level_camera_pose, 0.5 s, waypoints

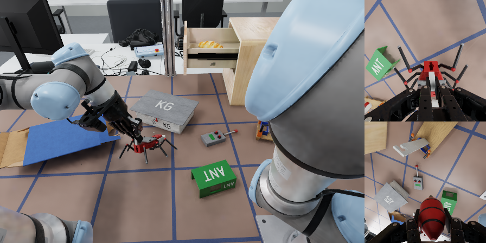R 316 335 536, -49 87 9, 36 29 -89, 45. L -147 491 489, 39 92 2, -82 34 46, 11. Camera 644, 0 65 76, 100 1 0
R579584384451587509536529411045 L463623372539592502418534546011

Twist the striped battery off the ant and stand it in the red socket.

R623583394460591513504515401005 L453635368552585509480503598000
